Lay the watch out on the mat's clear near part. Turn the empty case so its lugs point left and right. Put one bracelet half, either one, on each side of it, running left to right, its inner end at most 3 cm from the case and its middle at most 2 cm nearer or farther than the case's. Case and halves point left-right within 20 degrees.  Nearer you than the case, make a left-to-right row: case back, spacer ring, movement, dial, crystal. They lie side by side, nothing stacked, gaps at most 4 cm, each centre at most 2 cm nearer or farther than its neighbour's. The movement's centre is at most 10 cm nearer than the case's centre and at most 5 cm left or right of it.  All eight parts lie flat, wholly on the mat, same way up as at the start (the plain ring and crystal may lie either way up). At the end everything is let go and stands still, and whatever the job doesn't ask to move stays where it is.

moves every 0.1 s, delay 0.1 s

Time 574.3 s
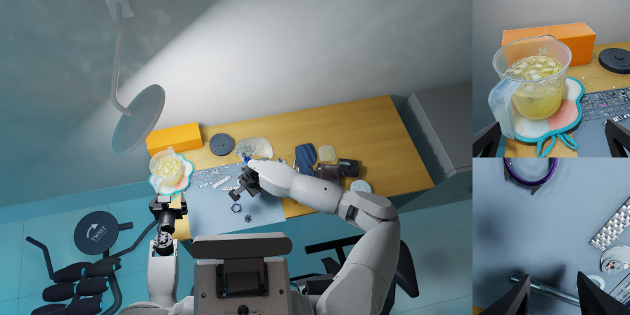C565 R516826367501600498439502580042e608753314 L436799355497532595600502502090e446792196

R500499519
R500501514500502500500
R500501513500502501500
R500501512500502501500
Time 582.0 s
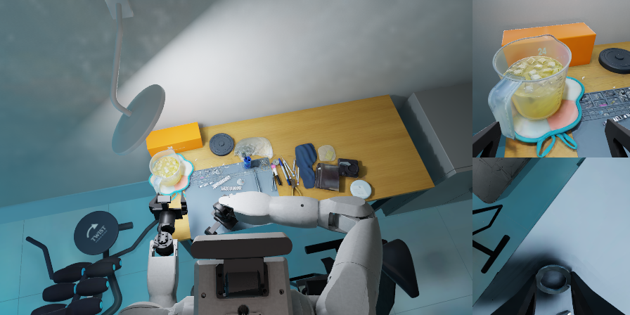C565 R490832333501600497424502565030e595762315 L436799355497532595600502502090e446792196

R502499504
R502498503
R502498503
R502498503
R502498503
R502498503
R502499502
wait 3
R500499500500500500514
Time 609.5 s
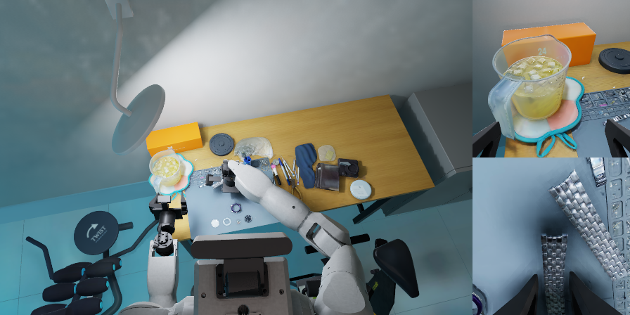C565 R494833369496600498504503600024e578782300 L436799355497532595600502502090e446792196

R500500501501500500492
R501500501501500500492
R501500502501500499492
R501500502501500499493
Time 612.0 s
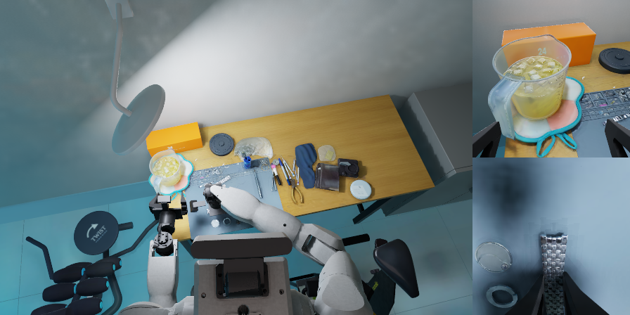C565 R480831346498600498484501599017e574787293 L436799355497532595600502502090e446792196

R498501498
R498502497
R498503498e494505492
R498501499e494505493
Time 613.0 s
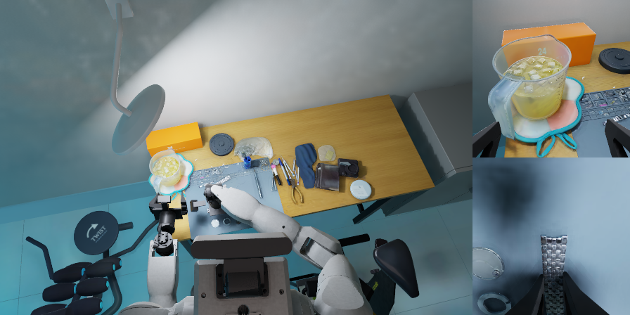C565 R480833347497600498485501599017e572789290 L436799355497532595600502502090e446792196

hold
hold
hold
R500500500500499500515
R500499500500499500515
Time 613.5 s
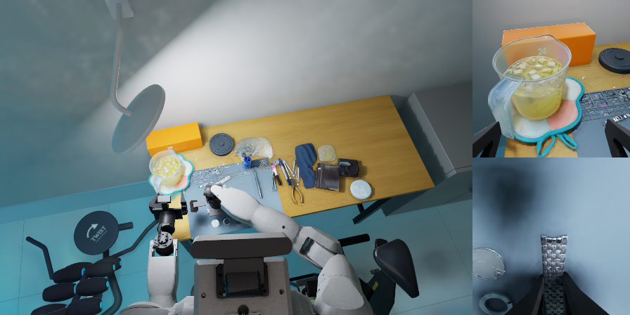C565 R480833347497600498484501599019e572788290 L436799355497532595600502502090e446792196

R501490503500500500510
R503482507
R504482520501496500500
R506485532502491499500
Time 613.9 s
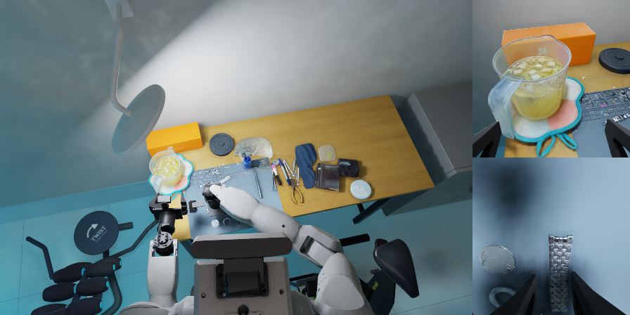C565 R479829346497600496482503598031e572787293 L436799355497532595600502502090e446792196

R508492539502490499500
R506497540501491499500
R503499530501494499500
R501498528501494500500e499485522
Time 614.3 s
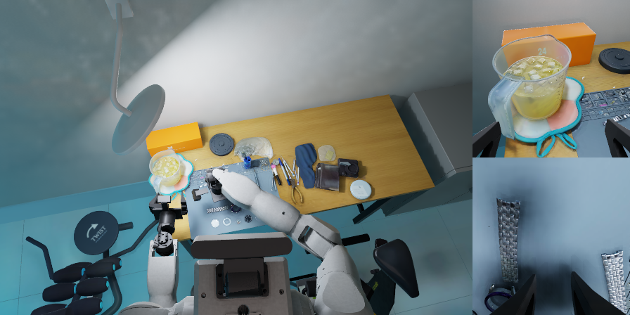C565 R482827361499600497470502595031e571783300 L436799355497532595600502502090e446792196

R501498527500493500500e501482524
R506498530501494498500
R506496526503497499500
R502499517501496500500
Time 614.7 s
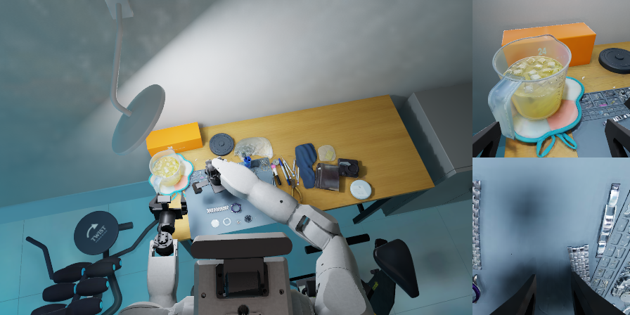C565 R483826372500600498461502592031e569777308 L436799355497532595600502502090e446792196

R500502512500494500500e505485517
R500504511500495500500e507483518
R505499515501496499500
R507495519503498500500
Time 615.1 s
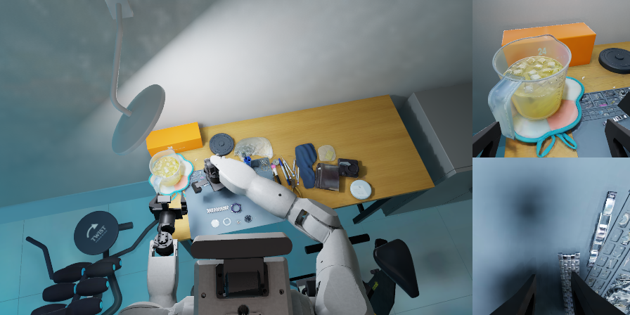C565 R480828372500600496454504589031e569774312 L436799355497532595600502502090e446792196

R505502508501497499500
R503507502500495499500e507490509
R502510499500494499500e508489510
R505506503501495499500
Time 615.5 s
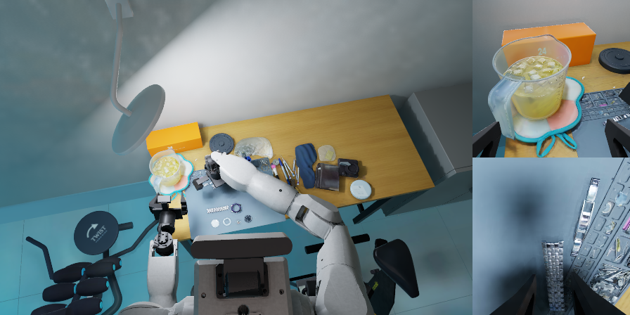C565 R481830374500600496449503586031e570771315 L436799355497532595600502502090e446792196

R505498510
R504499506
R502501502
R502501502
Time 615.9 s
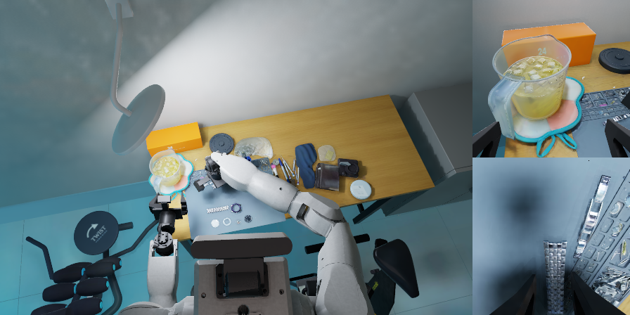C565 R482830376500600498446502584031e571770316 L436799355497532595600502502090e446792196

R502501502
R502501502
R502501501
hold
hold
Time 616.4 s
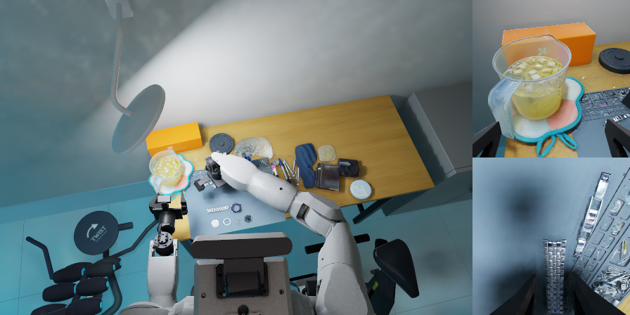C565 R482830376500600498446502584031e571770316 L436799355497532595600502502090e446792196

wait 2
R501502499
R503505499
R503505499
R502507499e504495504
R501508498e503494506
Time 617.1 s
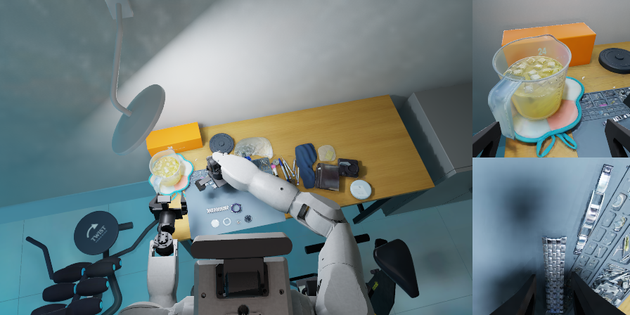C565 R482832376499600498446501584031e572769316 L436799355497532595600502502090e446792196

R502505500
R502502502
R500502499
hold
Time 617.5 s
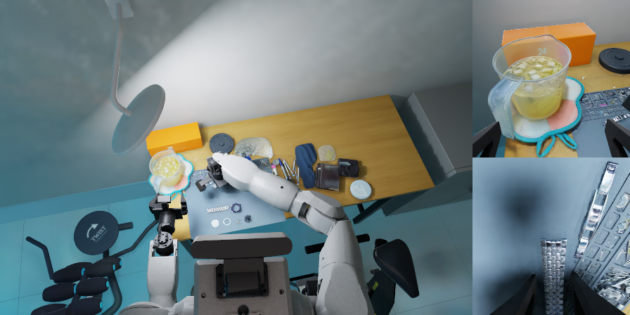C565 R483832377500600499446501584031e573768317 L436799355497532595600502502090e446792196

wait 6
R500501499500500500495
R500501499500500500495
R500501499499500499492
R501501498499500499492
R502501498499500499492
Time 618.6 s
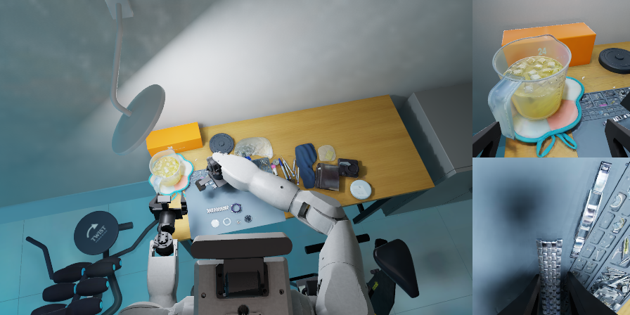C565 R482832377500600500446500584022e572768317 L436799355497532595600502502090e446792196

R501500498499500500492
R501501498499500500493
R501501499500500500495
R503491504500500500495
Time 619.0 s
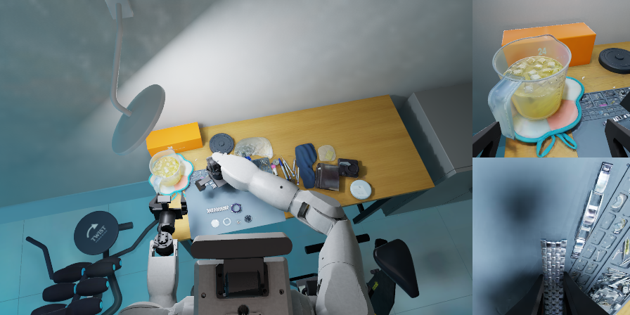C565 R482832377500600499446500584017e573768318 L436799355497532595600502502090e446792196

R506482509500500500506
R514478502501504500500
R521478492502508501500
R516484495503506501500e527488502
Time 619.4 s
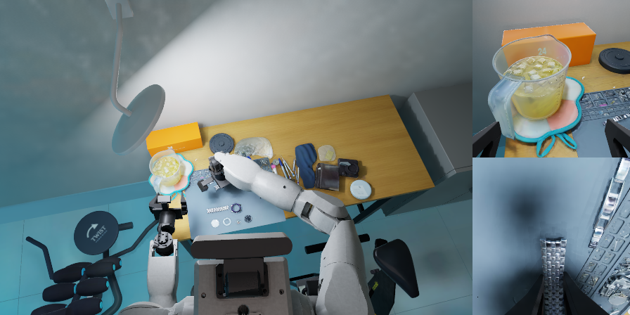C565 R488828374501600497451504587017e578767317 L436799355497532595600502502090e446792196

R520493492502505501500e529488500
R524496487502506500500
R522489487503506501500
R526495484502507500500
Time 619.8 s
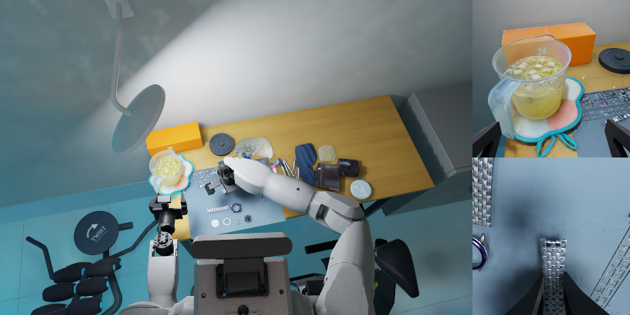C565 R495827368501600496457504590017e588765315 L436799355497532595600502502090e446792196

R527496482502507501500
R526497482502506501500
R526496483502507501500
R526495483503507500500e530494483
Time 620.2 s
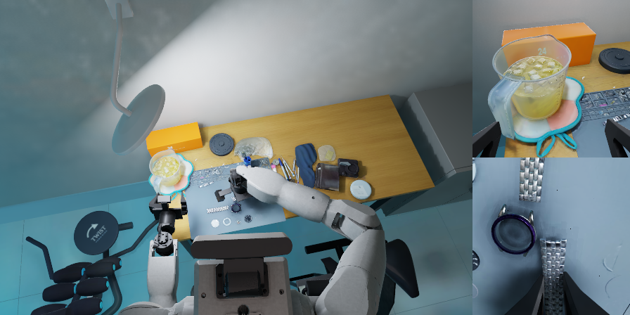C565 R506827358501600495466505594017e600765309 L436799355497532595600502502090e446792196

R524495484503506500500e528494484
R515495494502504500500
R511497496502505501500
R510497496503506501500
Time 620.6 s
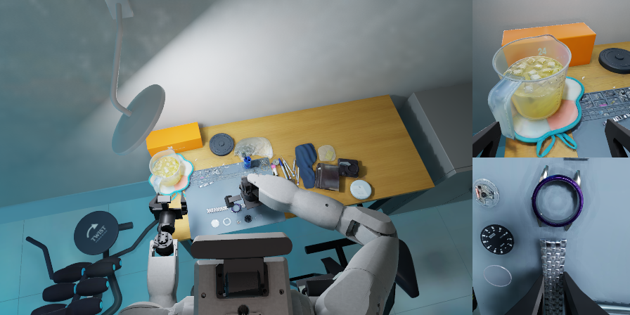C565 R515827351502600496474505596017e610764303 L436799355497532595600502502090e446792196

R509497494503505501500
R508498498502504501500
R502502503502506501500
R499503508503508501500
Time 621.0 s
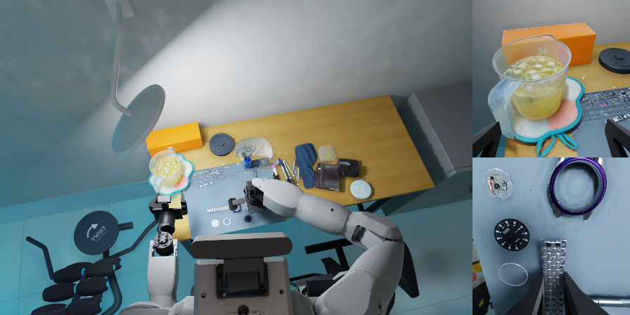C565 R519829347501600496481504598017e613765298 L436799355497532595600502502090e446792196

R498503507502507500500
R497505504502503500500
R493508499
R495506501
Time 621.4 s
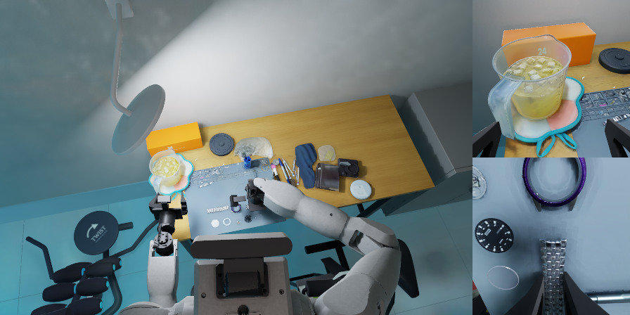C565 R520832347501600496489504599017e611769294 L436799355497532595600502502090e446792196

R496502507
R497500508
R498497509e496504498
R498497508e497504498
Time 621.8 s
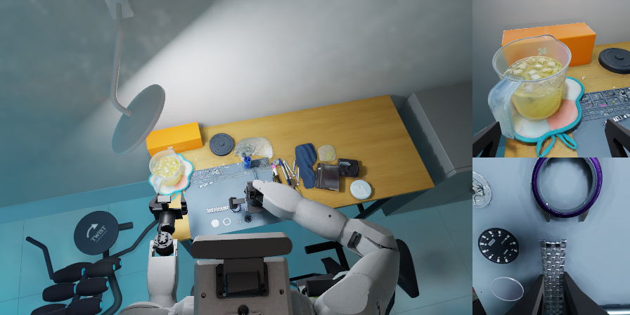C565 R519833348501600496489504599017e610771293 L436799355497532595600502502090e446792196

R497499505
R497497506
R497497506
R498497505
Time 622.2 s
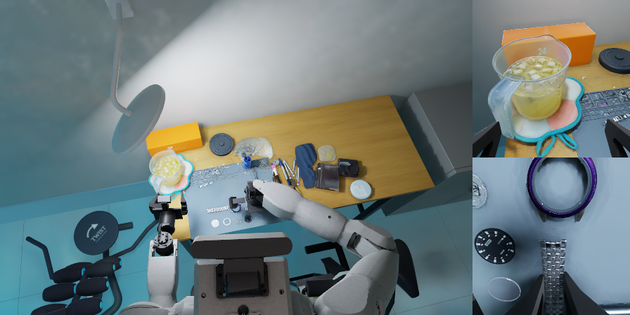C565 R519833349501600497489503599017e610771293 L436799355497532595600502502090e446792196

R499498504
R500498503
R500499502
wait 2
R500499501500500500521
R500499500500500500521
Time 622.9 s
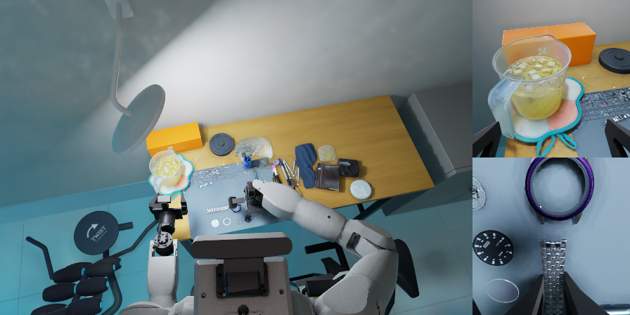C565 R519833349501600498489502599021e610771293 L436799355497532595600502502090e446792196

R502490502500500500513
R504482504
R514471502500497500500
R526466500500494500500
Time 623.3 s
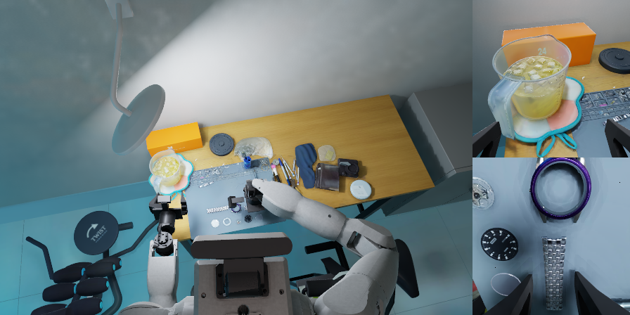C565 R518829349500600498487502599037e611770294 L436799355497532595600502502090e446792196

R539467496500492500500
R544470493500492499500
R540478491500493499500
R532485492500495499500
